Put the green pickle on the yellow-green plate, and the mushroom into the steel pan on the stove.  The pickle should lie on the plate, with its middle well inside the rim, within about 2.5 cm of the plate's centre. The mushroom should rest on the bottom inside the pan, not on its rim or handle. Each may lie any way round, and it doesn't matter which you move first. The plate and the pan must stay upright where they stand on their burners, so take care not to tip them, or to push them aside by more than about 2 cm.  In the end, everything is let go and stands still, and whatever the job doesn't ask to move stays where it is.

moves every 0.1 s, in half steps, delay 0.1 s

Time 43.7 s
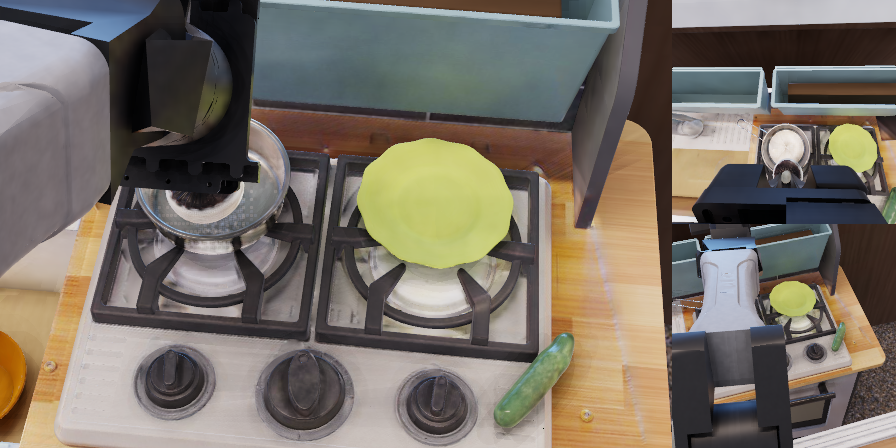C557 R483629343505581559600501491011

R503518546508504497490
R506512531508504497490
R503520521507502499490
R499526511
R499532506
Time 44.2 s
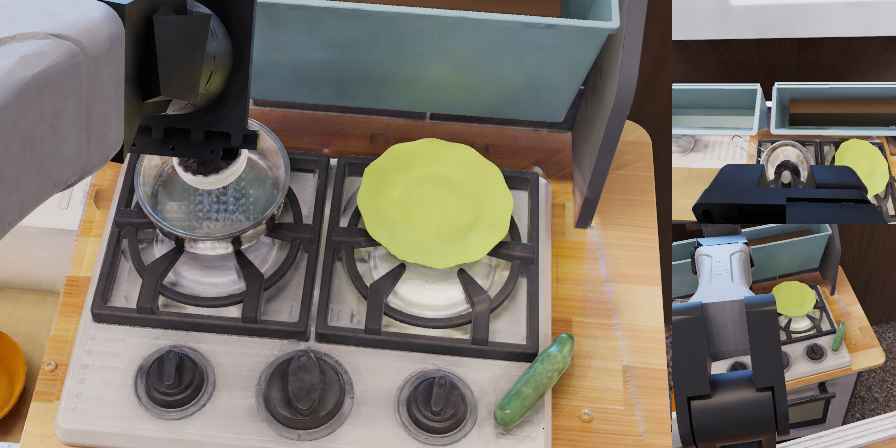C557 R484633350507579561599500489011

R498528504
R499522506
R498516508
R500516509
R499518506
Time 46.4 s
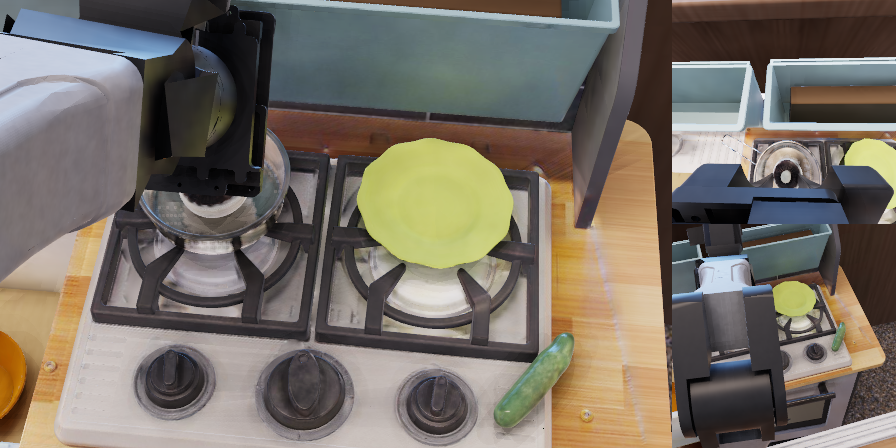C557 R483640350507578562599500489036

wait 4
R500478491
R498456481
R500436471500502500500
R503414464500504500500
R528416458503514499500
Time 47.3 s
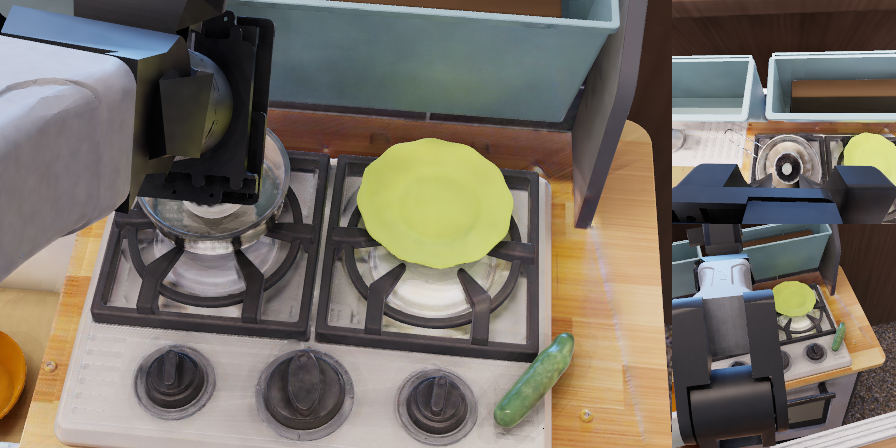C557 R483638347506580560599501489037

R551432446503524499500
R553458447500524500500
R561478438497526501500
R560490433495526502500
R559496428495526502500
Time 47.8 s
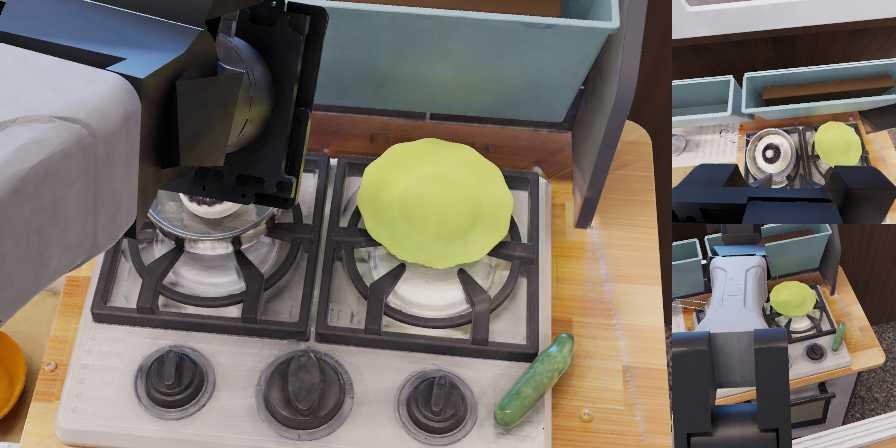C557 R491629340514578561597501477037

R564492428495526502500
R563490430497526501500
R559488435497524501500
R560496433497522501500
R560500433497522501500
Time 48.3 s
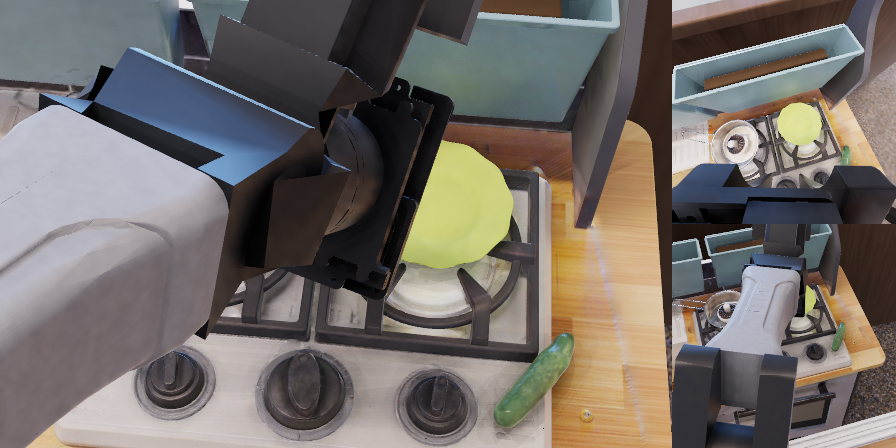C557 R505630328524579556591501459037

R557504434498520499500
R551512437498518499500
R544514448500516500500
R542512457503512499500
R540506470504510495500
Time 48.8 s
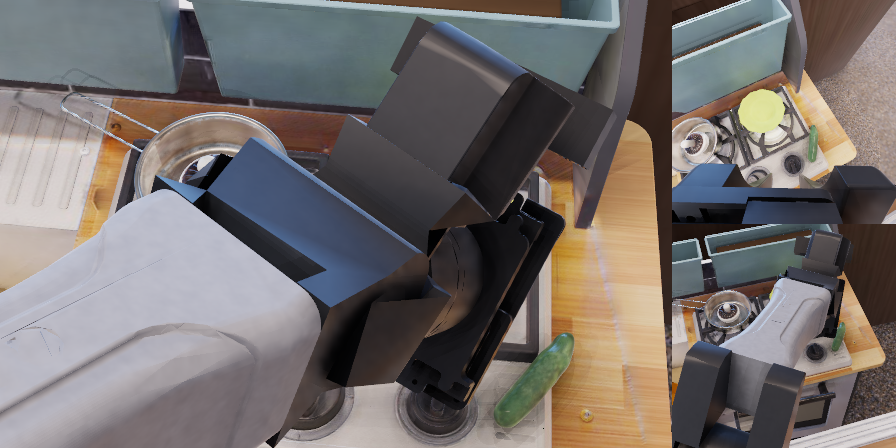C557 R515634315532582547583501444037

R533502480504506495500
R526502488504506495500
R523504488503506497500
R518508489503506499500
R518510489503506499500
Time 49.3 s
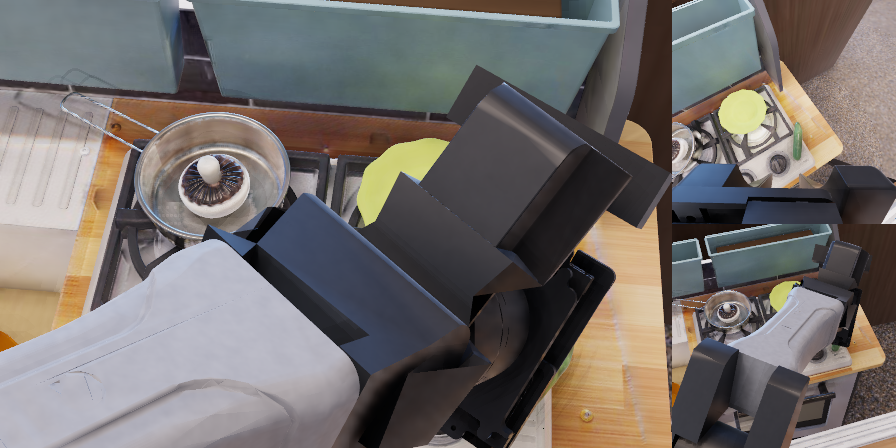C557 R520636311536581546579500438037

R517510488503506499500
R517508488501506498500
R518508489501508498500
R515504491
R512502492
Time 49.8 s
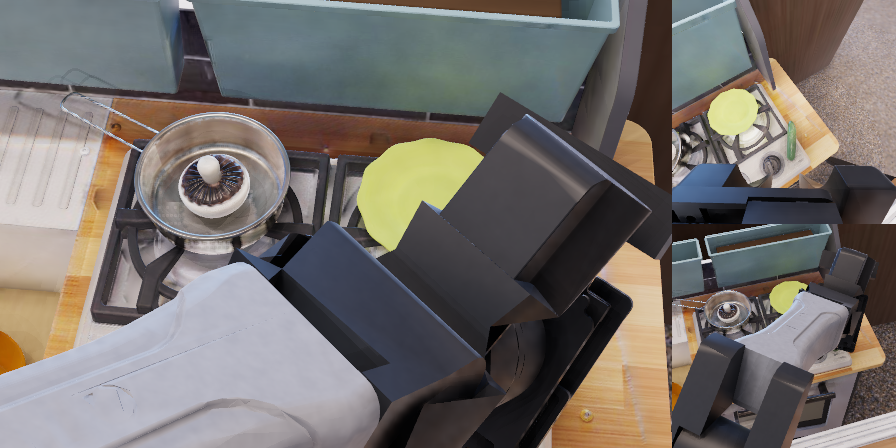C557 R522639309537581545577500436037

R507498494
R507498494
R507498494
R507498494
R507498494
R504498495
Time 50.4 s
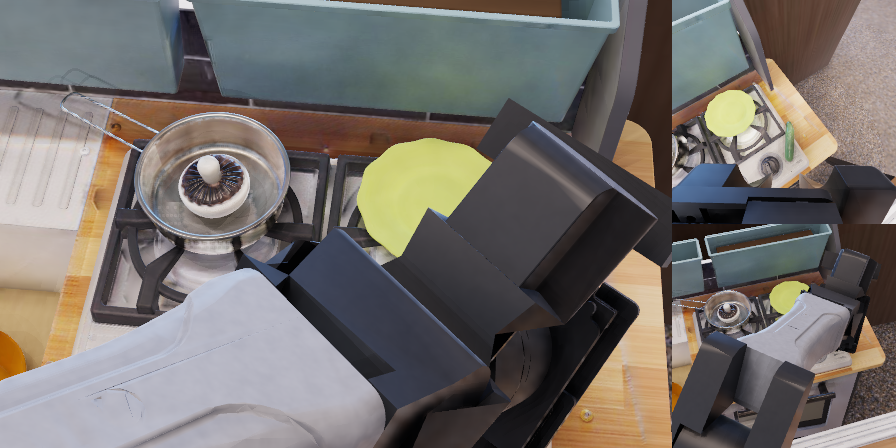C557 R523639309538581545576500435037

hold
hold
hold
R517512515500498500500
R531524528500496500500
R531522528
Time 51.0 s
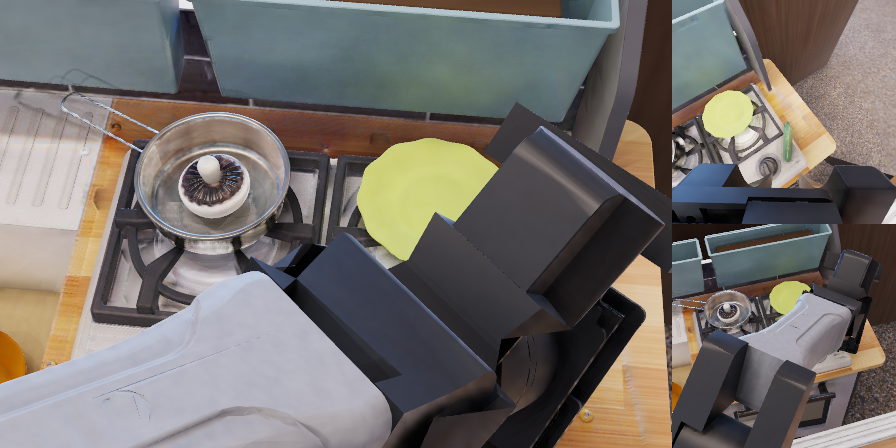C557 R524640309538581544575500434037

R533516533
R538504537508496493500
R541502541509496491500
R535504538506496492500
R526502530505496494500
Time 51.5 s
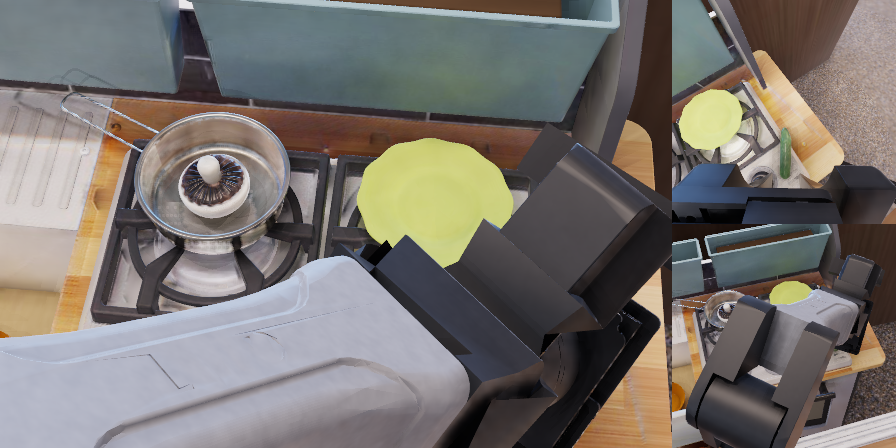C557 R528648312536583542575501434037

R523500526505496494500
R518500524505496494500
R517502521505496494500
R513504519504496495500
R509510515503496497500
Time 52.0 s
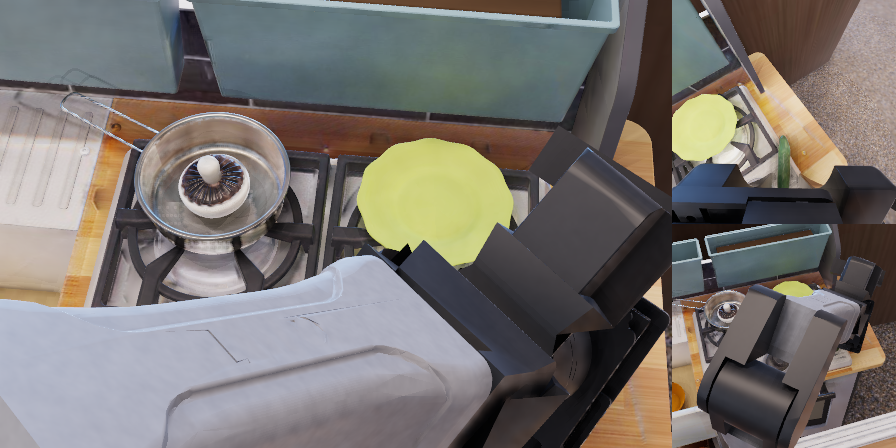C557 R530651314537582543575501434037

R505508513
R502506510
R498504508
R497502505
R497504505
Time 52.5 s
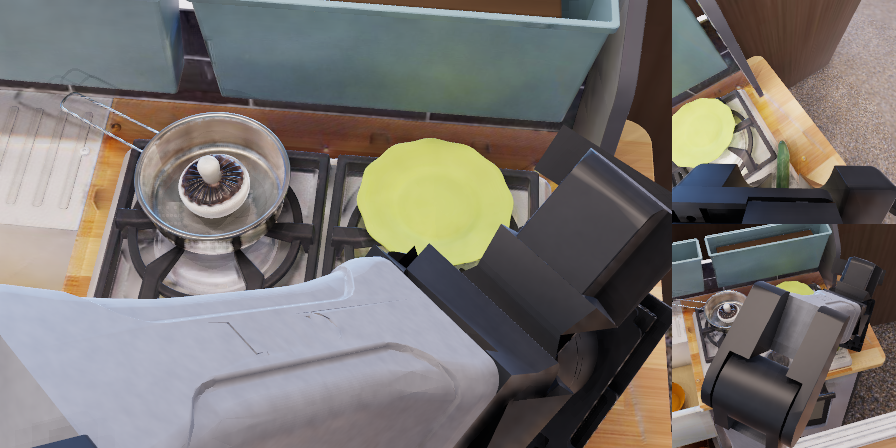C557 R531651315538581544575500434037

R496504505
R496504505
R496502505
hold
hold
hold
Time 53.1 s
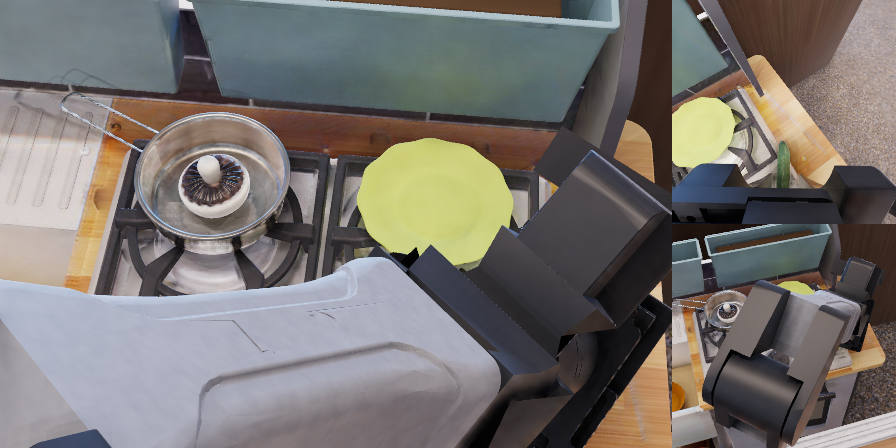C557 R531652315538581545576500435037

R500500500500500500464
R500500500500500500464
R502500501501500498478
R502500501501500498486
R500500500500500500486
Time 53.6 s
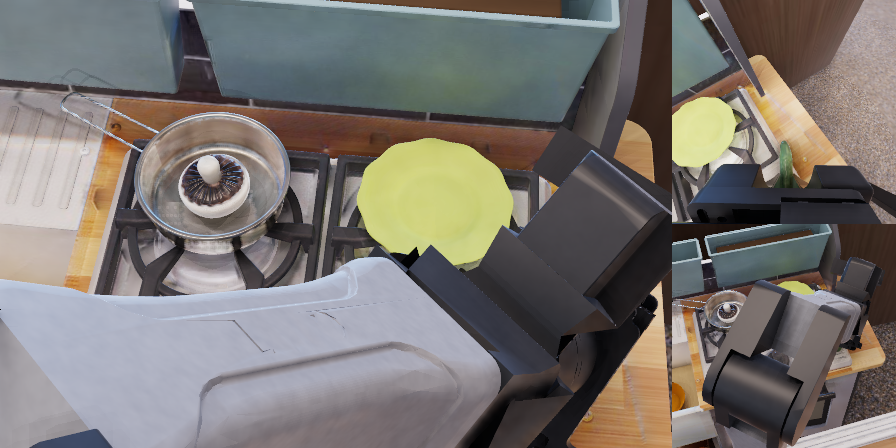C557 R531652315538581545576501435015

R500500500500500500486
R498476499
R498450499
R499424497
R504394502
R497390521504488495490
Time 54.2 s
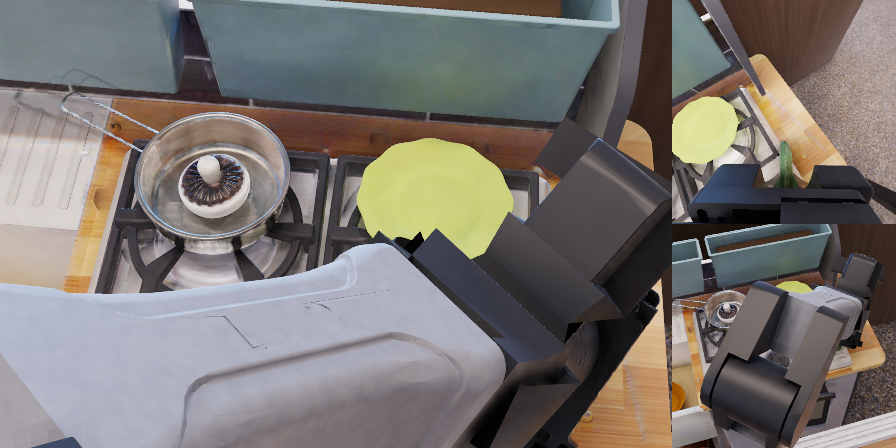C557 R531648315536582544576501435015

R486402535504476495490
R464440554503462499490
R449468567501454503490
R456484552501464503490
R462490559501464503490
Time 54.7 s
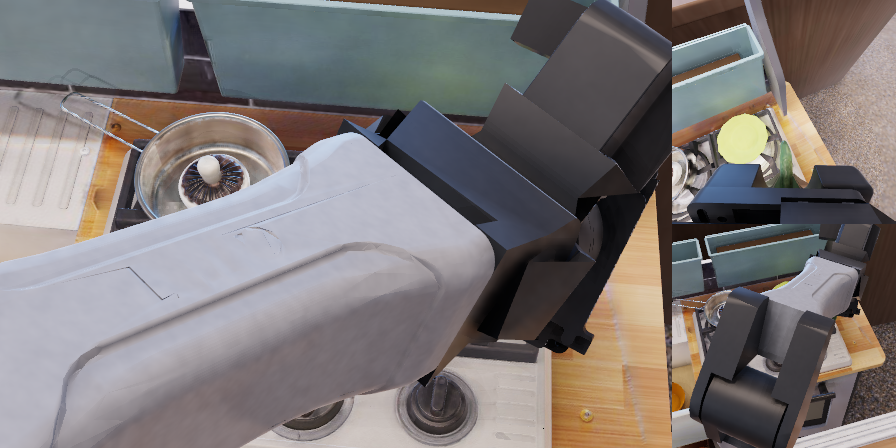C557 R529635325531579553586500449015

R464492565500462500490
R473488558502468501490
R471490564503464499490
R473496558503466499490
R475500555503468499490
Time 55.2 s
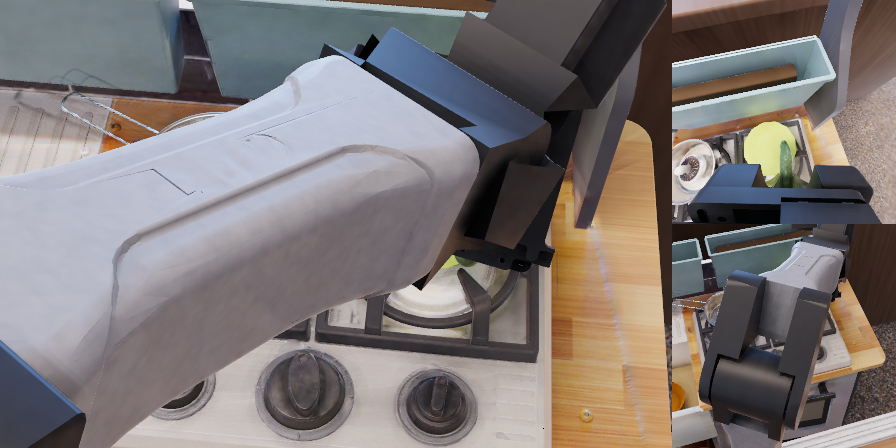C557 R523636337518579559595501469015

R477510545503472499490
R485514533505476498490
R495512526505482498490
R497510525506484496490
R498504519505488498490
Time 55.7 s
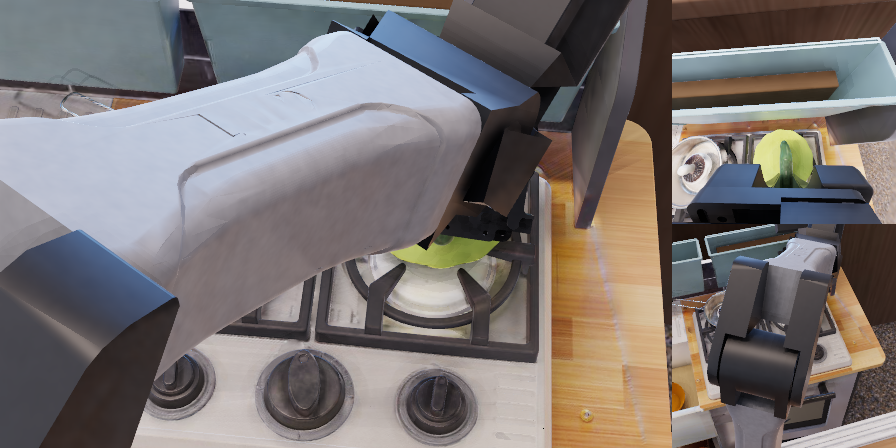C557 R519641343509579561599502484015

R498504514505492498490
R499506511503496497490
R498512508
R497518505
R496522505
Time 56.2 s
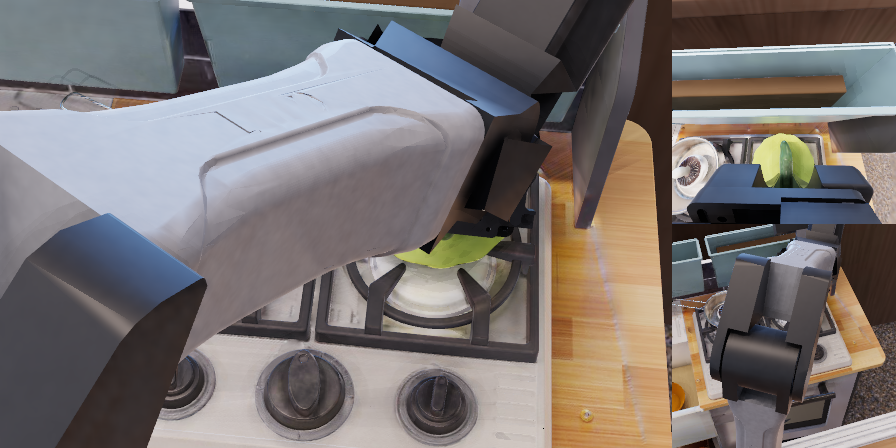C557 R520642344508578562599501487015

R496514505
R497506505
R498502504
R498500504
hold
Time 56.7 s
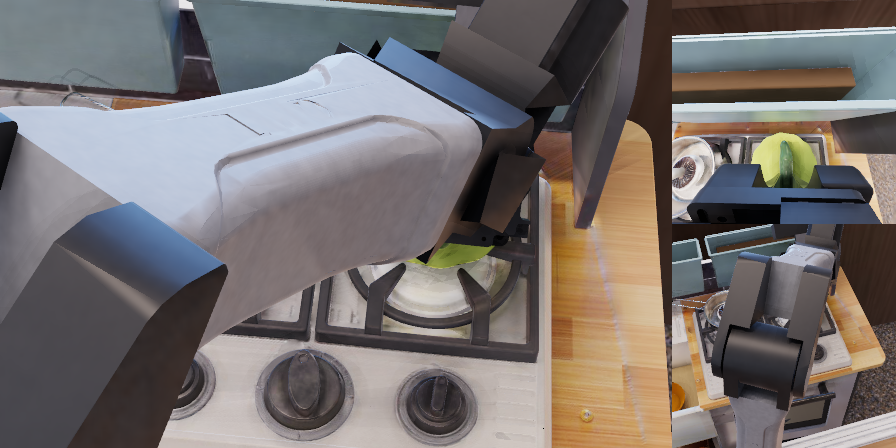C557 R519645345507578562599501487015

hold
hold
hold
hold
hold
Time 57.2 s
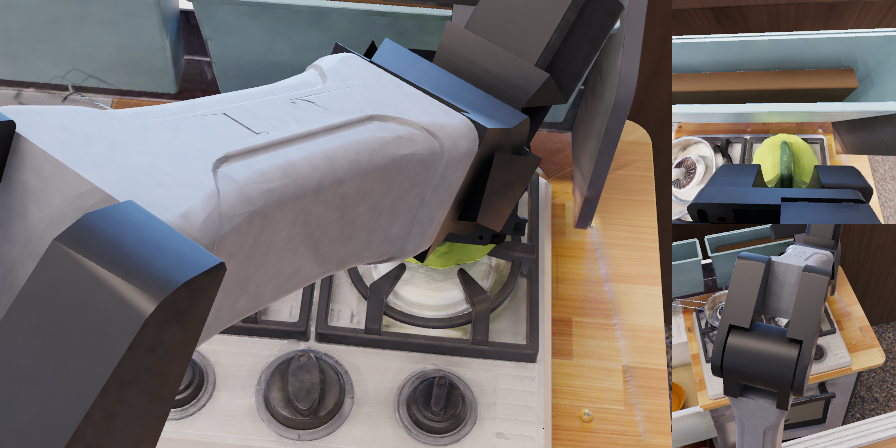C557 R519645345507578563599501488015

R500500500500500500520
R502500501500500500520
R502500501500500500519
hold
hold
hold
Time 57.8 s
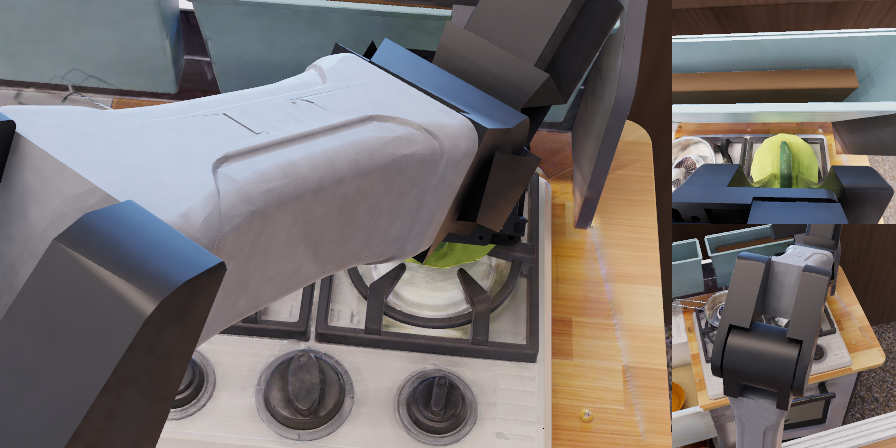C557 R519645345507578562599501488034

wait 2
R500472487
R499446473
R496410456
R495374445
R500386461505500498500
R500420476505500498500
R493464486
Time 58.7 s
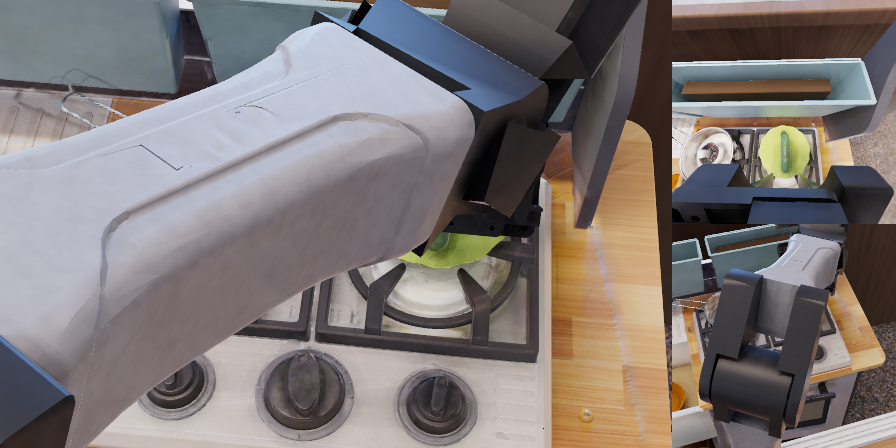C557 R519632339508577563599499488034

R488492483497498505500
R491490487
R493488490
R497488492
R501486494
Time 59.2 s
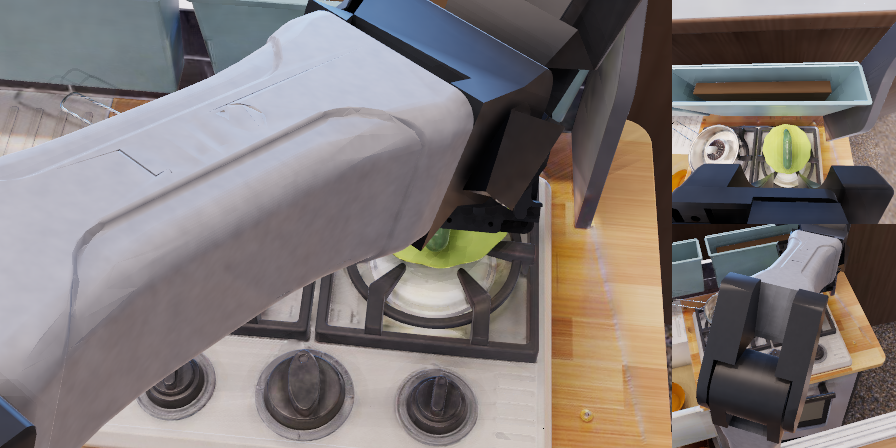C557 R518631338506578562599501489034

R501484498
R502486501
R501492503
hold
hold
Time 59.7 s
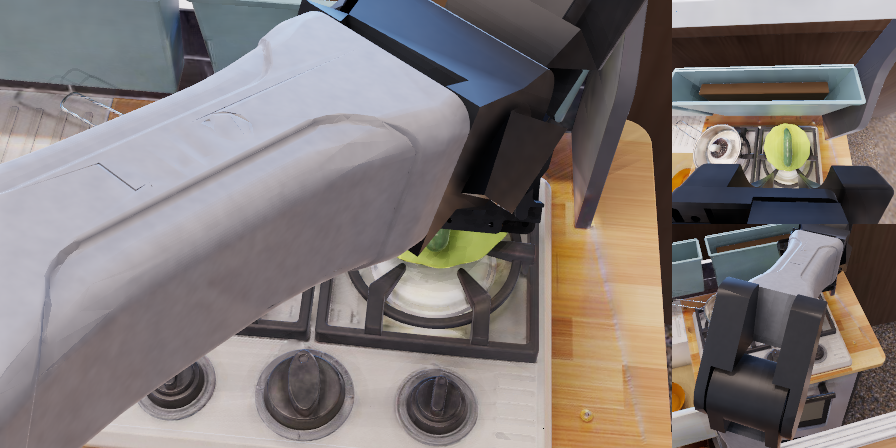C557 R518629337506578563599501489034

hold
hold
hold
hold
hold
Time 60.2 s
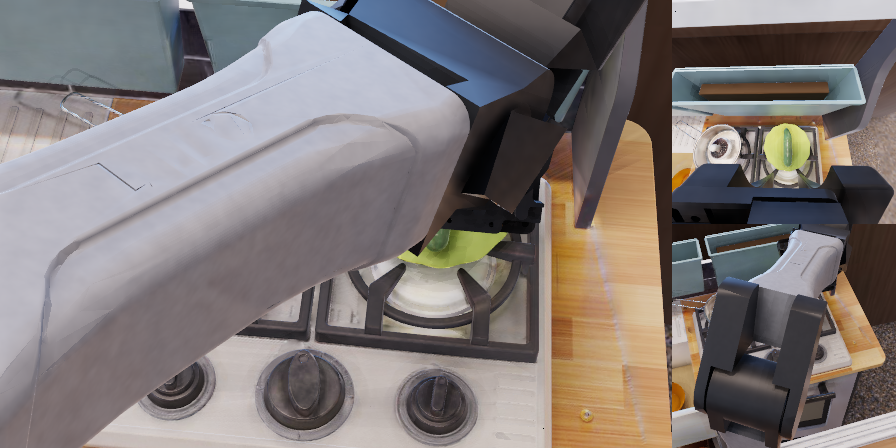C557 R518629337506578563599501489034

hold
hold
hold
hold
hold
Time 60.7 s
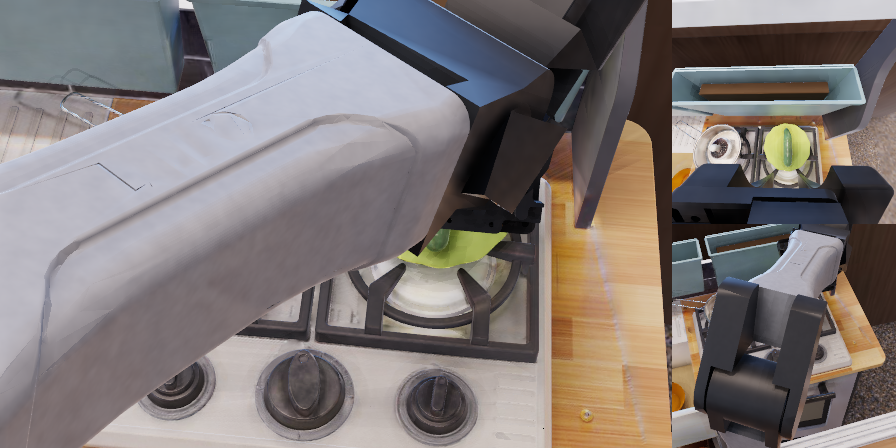C557 R518629337506578563599501489034

hold
hold
hold
hold
hold
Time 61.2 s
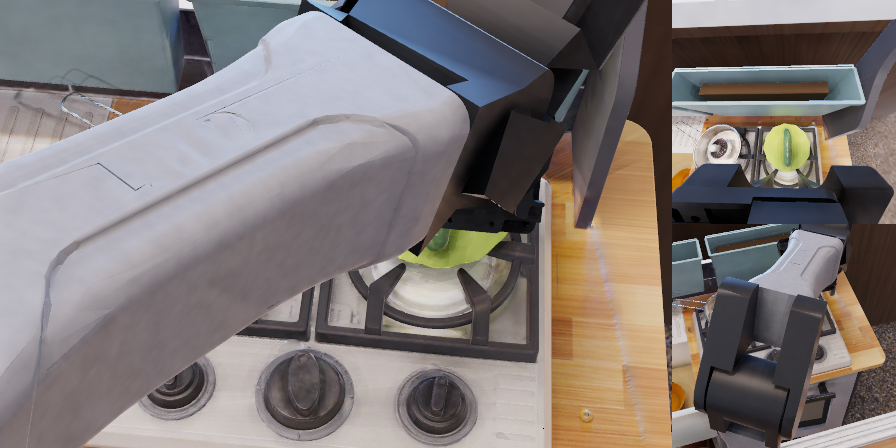C557 R518629337506577563599501489034

done
